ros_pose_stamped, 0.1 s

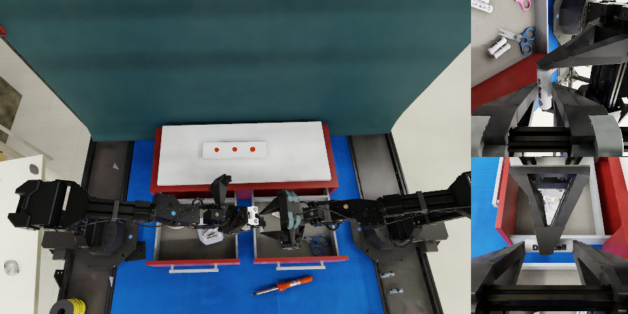R -2 -48 210, 0 82 -57, 100 0 1, 48. L -1 -40 205, 1 -86 -52, 0 -52 86, 12. Camera -158 30 1012, 41 0 -91, -2 -100 0
right_pose: {position: {x: -0.0019, y: -0.0479, z: 0.2095}, orientation: {x: -0.626, y: -0.628, z: -0.328, w: 0.326}}
right_gripper: {position: 0.0479}
left_pose: {position: {x: -0.0014, y: -0.0404, z: 0.2050}, orientation: {x: 0.871, y: 0.001, z: 0.005, w: 0.491}}
left_gripper: {position: 0.0121}

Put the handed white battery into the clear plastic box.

right_pose: {position: {x: -0.0019, y: -0.0480, z: 0.2094}, orientation: {x: -0.626, y: -0.628, z: -0.328, w: 0.326}}
right_gripper: {position: 0.0421}
left_pose: {position: {x: -0.0014, y: -0.0404, z: 0.2051}, orientation: {x: 0.872, y: 0.001, z: 0.005, w: 0.489}}
left_gripper: {position: 0.0064}
